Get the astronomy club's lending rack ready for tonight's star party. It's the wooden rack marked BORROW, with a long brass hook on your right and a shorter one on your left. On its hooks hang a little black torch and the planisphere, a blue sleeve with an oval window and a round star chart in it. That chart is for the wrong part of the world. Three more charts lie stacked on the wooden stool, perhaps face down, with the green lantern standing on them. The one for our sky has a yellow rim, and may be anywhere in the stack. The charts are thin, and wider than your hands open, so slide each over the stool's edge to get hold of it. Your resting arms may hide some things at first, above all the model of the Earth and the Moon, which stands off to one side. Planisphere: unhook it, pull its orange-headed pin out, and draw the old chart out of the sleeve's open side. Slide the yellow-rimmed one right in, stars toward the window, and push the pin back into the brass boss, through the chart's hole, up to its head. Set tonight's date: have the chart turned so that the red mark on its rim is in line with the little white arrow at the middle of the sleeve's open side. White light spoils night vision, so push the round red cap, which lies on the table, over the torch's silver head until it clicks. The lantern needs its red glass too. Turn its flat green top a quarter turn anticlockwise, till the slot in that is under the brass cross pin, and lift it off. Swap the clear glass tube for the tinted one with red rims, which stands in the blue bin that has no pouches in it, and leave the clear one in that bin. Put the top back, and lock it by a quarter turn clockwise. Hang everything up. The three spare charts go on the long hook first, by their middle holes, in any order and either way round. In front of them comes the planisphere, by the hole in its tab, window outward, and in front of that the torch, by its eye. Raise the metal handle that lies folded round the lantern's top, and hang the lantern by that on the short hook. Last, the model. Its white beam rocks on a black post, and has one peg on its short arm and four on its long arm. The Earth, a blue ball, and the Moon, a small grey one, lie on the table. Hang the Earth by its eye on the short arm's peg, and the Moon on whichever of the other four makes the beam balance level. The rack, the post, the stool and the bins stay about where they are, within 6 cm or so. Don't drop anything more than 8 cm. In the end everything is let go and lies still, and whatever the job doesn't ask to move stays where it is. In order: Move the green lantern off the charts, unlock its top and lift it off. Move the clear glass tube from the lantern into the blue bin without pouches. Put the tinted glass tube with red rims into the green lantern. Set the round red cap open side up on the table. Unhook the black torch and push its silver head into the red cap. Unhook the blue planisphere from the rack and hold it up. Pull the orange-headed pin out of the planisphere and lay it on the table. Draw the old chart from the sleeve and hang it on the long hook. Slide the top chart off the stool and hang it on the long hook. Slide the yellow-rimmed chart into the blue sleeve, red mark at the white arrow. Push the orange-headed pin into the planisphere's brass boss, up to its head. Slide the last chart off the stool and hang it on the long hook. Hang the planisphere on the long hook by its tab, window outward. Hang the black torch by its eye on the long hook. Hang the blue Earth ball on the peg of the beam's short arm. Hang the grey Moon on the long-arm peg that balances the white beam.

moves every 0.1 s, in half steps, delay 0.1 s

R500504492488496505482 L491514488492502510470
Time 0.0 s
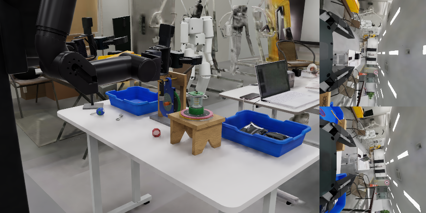C517 R538547577563504578577509437105e437536465 L460536661574489567567497426104e355536553

R499508484477494511482 L481530473483502521470
R501500476471492513485e555490443 L470536462481502527474e420478502
R501502476467490514494e577488440 L466538460478502531488e413474518
R499498478463488510500 L470542452476506533500
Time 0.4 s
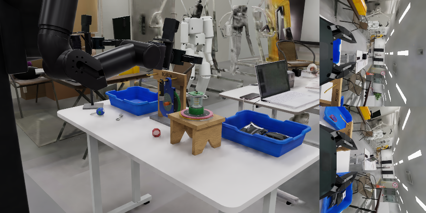C517 R537551574558524578579507439087e442535460 L456542656574509566567497426075e347534552

R503494476465490510500 L470538452476506531500
R507494476467490512500 L466538458478504531500e452480532
R509492476467490512500e591492515 L466536462478504531500e458484544
R511490479467490512500e597488527 L470538460478504531500
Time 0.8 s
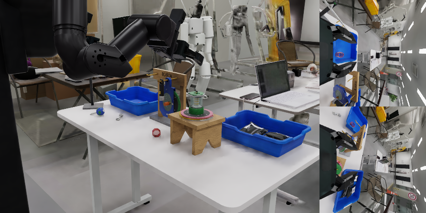C517 R535554569547550573583502445087e457534458 L450552646571538560565498424075e337530556

R515490477467490510500 L470534462478502531500
R515488481469492510500 L472530465479504529500e520512537
R511490483467492512500 L472528469479504527500e532516542
R511492483467490512500 L467530472481502529500
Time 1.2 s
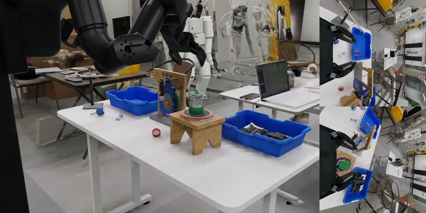C517 R535555564535570561587499451087e475530464 L443562637561563548562499422075e338531562

R518500465461490514500e663384482 L473528473481502529500
R522496465467494510500e627398482 L491512486487500515500
R526496459465496510500e614398502 L492508492489500511500
R528498461465496510500e595404515 L479522485487500517500
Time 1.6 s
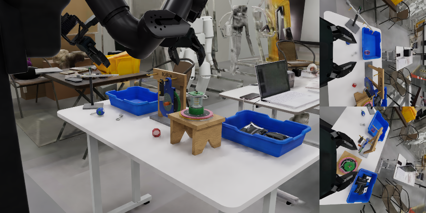C517 R533556562524583550591499457087e495517464 L439567630550577538561499421075e347535568

R527498477476496505500 L472524495489500519500e482484575
R515500481474494507500 L482514503493500512500e481484557
R503504478469492512500e560412535 L494506508
R515500483480494507500e545426518
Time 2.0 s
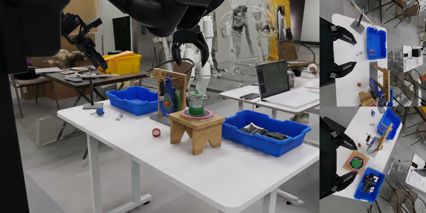C517 R534557557515593533593499462087e509503468 L436570629544584533561500421075e344532579

R521496485482496503500 Le473482525
R509500484480496507500 Le464476534
R505502486478494509500 L492508500
R508496490486496503500 L498504496
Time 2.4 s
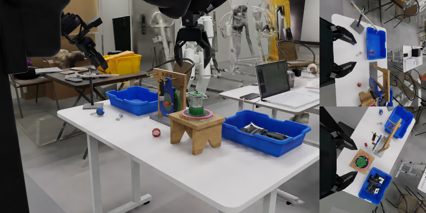C517 R535558553507598519594500466087e516491474 L436570629544584533561500421075e340529583

R511496489486496503500 Le472476531
R505502486482496507500e518436535 Le464468542
R509500486480494505500 L494504500
R512494495490496499500
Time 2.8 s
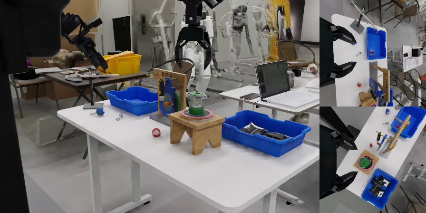C517 R535559551501600508595501469087e519481479 L436570629544584533561500421075e337527586

R508494498 Le487486519
Le487486519
hold
hold
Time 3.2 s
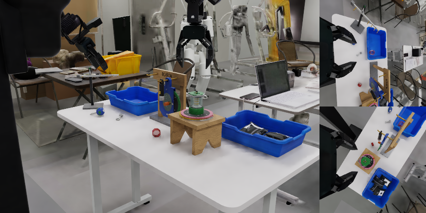C517 R536558550502600505595500470087e520477482 L436570629544584533561500420075e336525588

hold
hold
hold
hold
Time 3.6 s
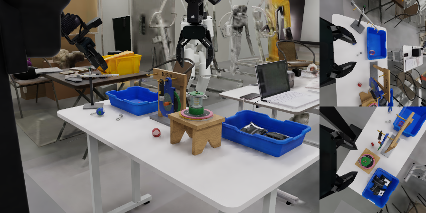C517 R536558550502600505595500470087e520477482 L436570629544584533561500421075e335525588

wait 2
R500502502500488500500
R500504502500474500500
R500502502498464500500
R500502502498462498500
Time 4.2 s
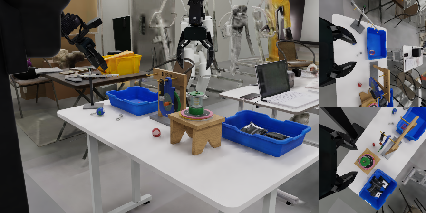C517 R536559550501600505598500482087e520474482 L436570629544584533561500421075e335525588

R496504502498460498500
R496506500498460498500e504448492
R500506496498460498500e504448492
R508504492498462498500
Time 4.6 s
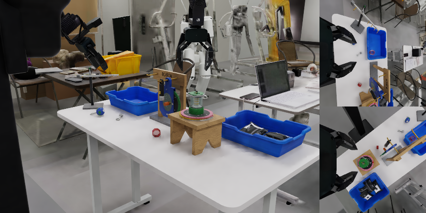C517 R535561552499600505600500510087e521468481 L436570629544584533561500421075e335525588

R504506494498462498500
R502508496498462498500
R500506498498462500500
R502506498498462500500
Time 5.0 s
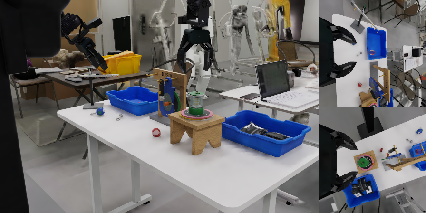C517 R536562551499600504593500537087e521462479 L436570629544584533561500421075e335525588

R504508498498462498500
R502508496498462498500
R500508496498462500500
R502508498498464500500
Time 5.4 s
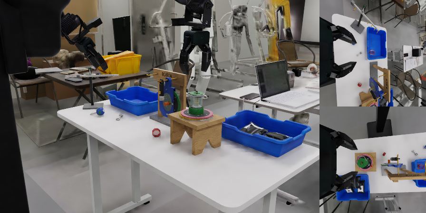C517 R536564552498600503578499562087e521460478 L436570629544584533561500421075e335525588

R504510498498464500500
R504508498500464500500
R504508498500464498500
R504508498498464498500
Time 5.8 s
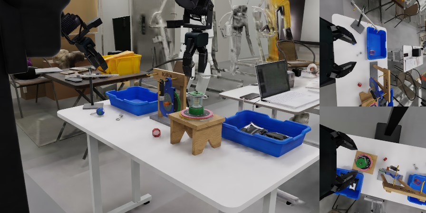C517 R536565552498600502558500581087e521459478 L436570629544584533561500421075e335525588

R504508498498462500500
R504508500500462500500e500512500
R504508500500464500500e500512500
R500512502500464500500
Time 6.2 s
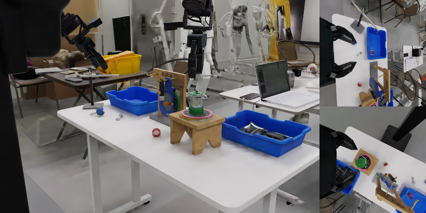C517 R537567551498600501533500594087e521459478 L436570629544584533561500421075e335525588

R504510502500462498500
R502510500498462500500
R502510502500464500500
R502510502500464500500
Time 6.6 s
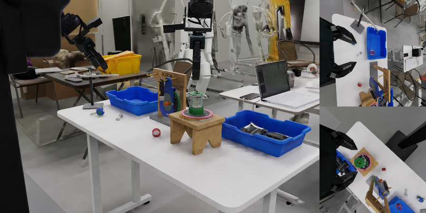C517 R537568552498600500505500600087e521460480 L436570629544584533561500421075e335525588

R502512500500462500500
R504512502500462500500
R502510502500464500500
R502510504500464498500
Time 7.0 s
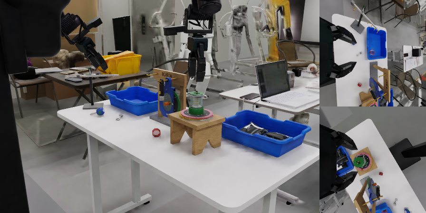C517 R537570552498600500478500597087e521461484 L436570629544584533561500421075e335525588

R502510504500462498500
R500510504500462500500e497516526
R500510504500462500500e497516526
R498510508502464502500
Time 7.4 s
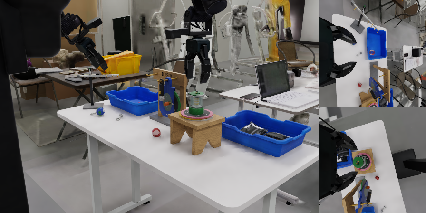C517 R538572551500600499451500587087e521462489 L436570629544584533561500421075e335525588

R498508508500462502500
R500508508500462500500
R498508510502462500500
R496506508502462500500
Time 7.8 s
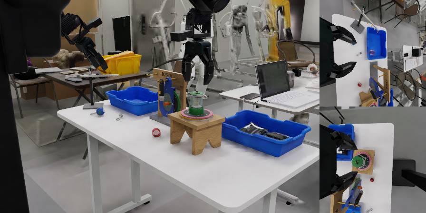C517 R538574552500600499429500570087e520463495 L436570629544584533561500421075e335525588

R496506508500464500500
R496506510500462502500
R495506512502464502500
R496506510502468500500
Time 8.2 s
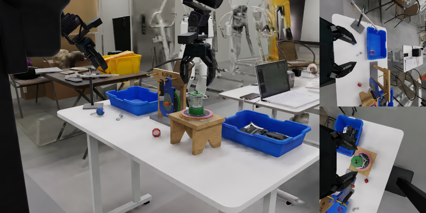C517 R539575552500600499412500548087e519463499 L436570629544584533561500421075e335525588

R494502508502482500500
R492498508
R496498506
R498498504
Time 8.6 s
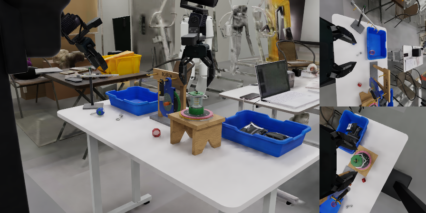C517 R538576552500600499408500538087e519463500 L436570629544584533561500421075e335525588

R500498506
R500498506
R500498504
hold
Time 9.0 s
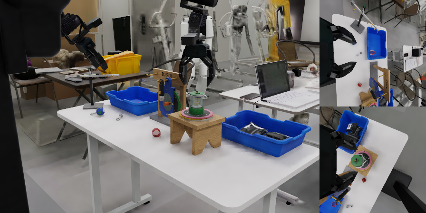C517 R538576553500600500408500538087e519463500 L436570629544584533561500421075e335525588

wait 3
R498514500
R498524500
R498528494498502500500
R500520494
R500518492
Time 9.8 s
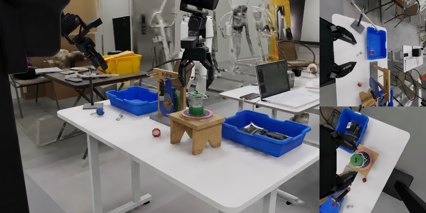C517 R538579553500600501408500539087e518464501 L436570629544584533561500421075e335525588

R500518494
R500520492
R500516494
R500516494
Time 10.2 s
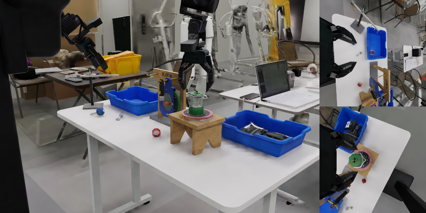C517 R538581553500600501408500539087e518466501 L436570629544584533561500421075e335525588

R500516494
R500512494498500500460
R500506494498500500460
R500504494498500500460
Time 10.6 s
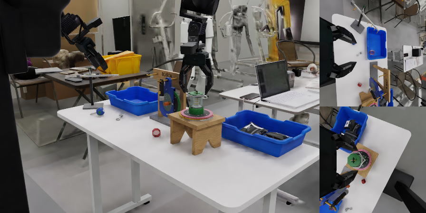C517 R538583553500600500408500539073e518467502 L436570629544584533561500421075e335525588

R500504494498500500460
R500504494498500500460
R500504494498500500460
R500504494
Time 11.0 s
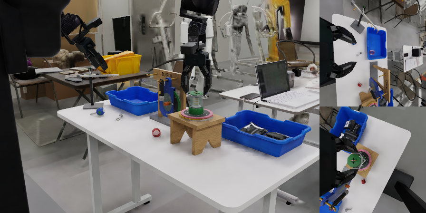C517 R538583553500600500408500539066e518467502 L436570629544584533561500421075e335525588

R500502496
R500502496
R500502496
R500502496
R500502496
R500502496
R500502496
R498480498
R496456498500504500490
R488456509502518500490
R479468521502530498490
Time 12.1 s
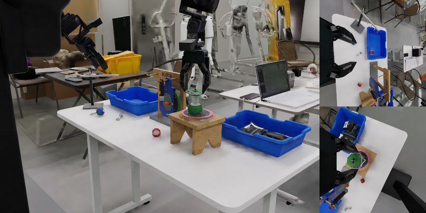C517 R536580551499600498410500543066e518466501 L436570629544584533561500421075e335525588

R471486523502536498490
R469494520502538500490
R465498516502538500490
R465498516502538498490
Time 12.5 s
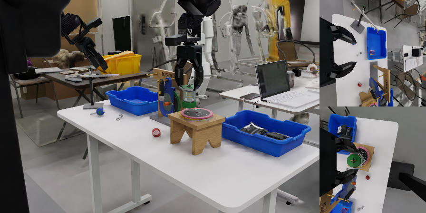C517 R530577555500600499424501565066e519466497 L436570629544584533561500421075e335525588

R463498516502538500490
R463496518502538500490
R463496518502538500490
R461496518502538500490e503518472
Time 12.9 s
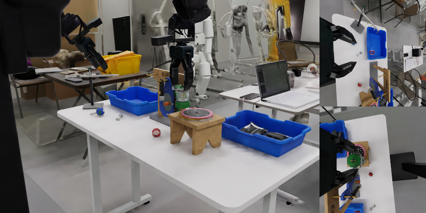C517 R523578558500600499445501584066e520467492 L436570629544584533561500421075e335525588

R461494518502538500490e501520476
R457496518502538502490
R459496518502536500490
R461496518502538500490
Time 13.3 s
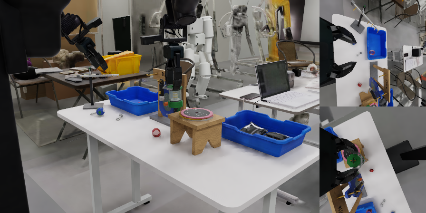C517 R515578560500600499471501596066e521470488 L436570629544584533561500421075e335525588

R459496518502538500490
R461498518502538500490
R459500520502536500490
R459502520502536500490
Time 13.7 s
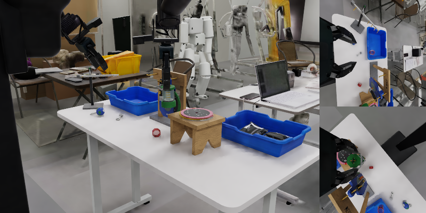C517 R508579563500600499499501600066e520473488 L436570629544584533561500421075e335525588

R459502520502536500490
R459504520502538502490
R459504522502538502490e487540523
R459506522502536500490
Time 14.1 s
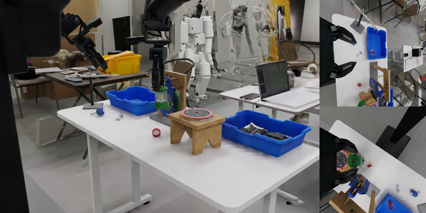C517 R501580565500600499527501596066e519479492 L436570629544584533561500421075e335525588

R455508520502536500490
R455510520502538502490
R459510522502538502490
R459512520502538502490
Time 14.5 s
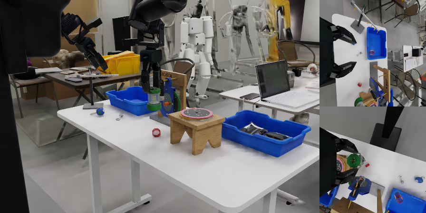C517 R494583568500600499553501585066e515487498 L436570629544584533561500421075e335525588

R459512520502538500490
R459514520502538502490
R457514520502538502490
R457512516500540502490
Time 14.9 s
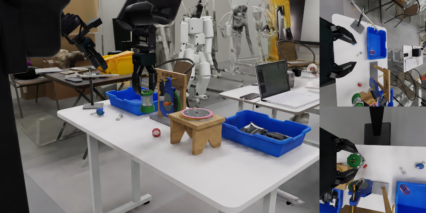C517 R487586571501600499574500567066e509497504 L436570629544584533561500421075e335525588

R469508512500524504490
R483498521502532498490e500462548
R482496531504540496490e490476548
R475504529504548498490e476504539
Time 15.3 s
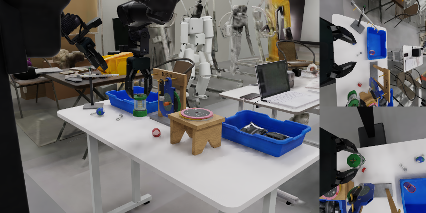C517 R481590571499600498584502554066e505498510 L436570629544584533561500421075e335525588

R473510529502552498490e467528526
R473518523502554500490e463544514
R471526517500552502490e466544502
R480534509498548502490
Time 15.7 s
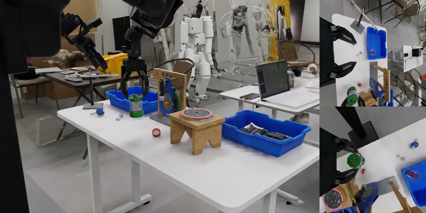C517 R476593575501600500597499526066e501502513 L436570629544584533561500421075e335525588

R488536505500542502490
R492536504500540502490
R496536502500540502490e499514484
R500538500500540500490e499514482
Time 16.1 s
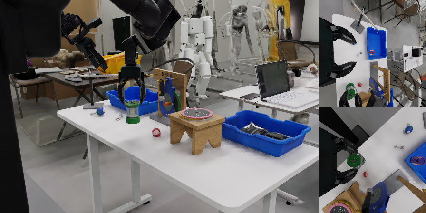C517 R473600576499600500600501495066e496509511 L436570629544584533561500421075e335525588

R508540496500538498490
R502540496500534500490
R500534498500530502490
R500522502500522502490
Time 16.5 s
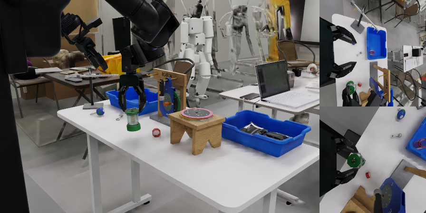C517 R473608576500600500595500470066e495513507 L436570629544584533561500421075e335525588

R502518502500512500490
R502514504
R500512506
R500512506
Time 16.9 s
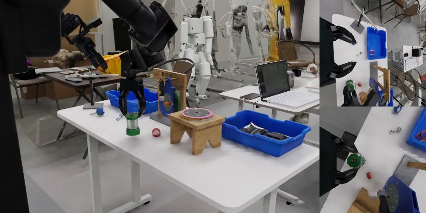C517 R474613575500600499593499463066e493515507 L436570629544584533561500421075e335525588

R500512504500502500490
R500510504
R500508504
R500502506
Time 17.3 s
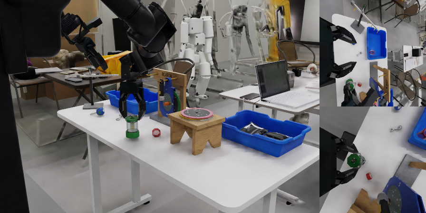C517 R474616575500600499593499462066e492515507 L436570629544584533561500421075e335525588

R502498506
R502496506
R502496504
R502496504
R502496506
R502498504
R502498504
R502498504
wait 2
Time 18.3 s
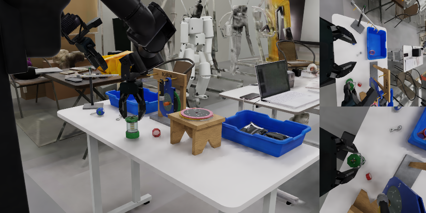C517 R473616576500600499593499462066e492515508 L436570629544584533561500421075e335525588

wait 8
R500504500
R500506500500502502490
R500508498
R500510498
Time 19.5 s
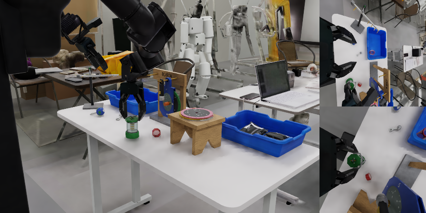C517 R474616576500600499592500462066e492515508 L436570629544584533561500421075e335525588

R500510498
R498512498
R498512496
R496512496
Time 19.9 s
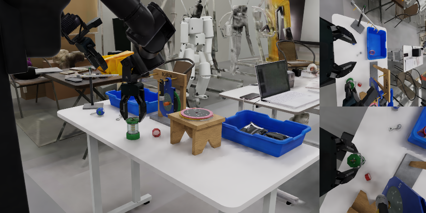C517 R474618577499600500592501461066e491516509 L436570629544584533561500421075e335525588

R500500500
R500500500500500500490
hold
hold
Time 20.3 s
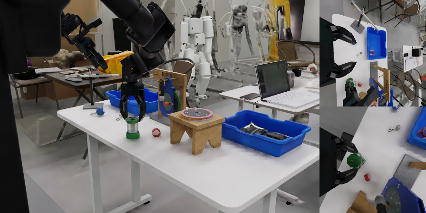C517 R474618577499600500592501461066e491515509 L436570629544584533561500421075e335525588

R500502496
hold
R500504498500494500490
R500504498500488500490
R500504498500476500490
R498504498498466500490
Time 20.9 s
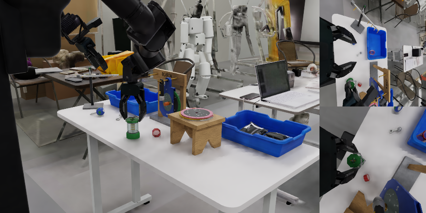C517 R474618577498600501595502468066e492514510 L436570629544584533561500421075e335525588

R498502498498464498490
R498502500500464498490
R496502498500462500490
R494502496498462500490
